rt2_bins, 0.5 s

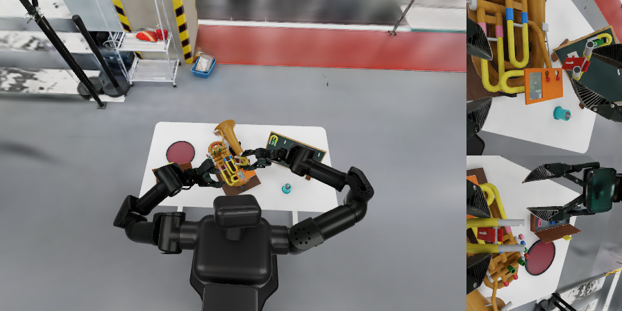R 424 -22 274, 14 77 -62, 96 5 28, 45. L 353 79 208, 31 -64 -70, -90 -44 1, 52. Camera -147 -10 1415, 47 3 -88, 5 -100 -1

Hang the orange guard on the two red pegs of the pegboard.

0 138 103 124 78 102 144 169 133 108 105 131 127 139 108
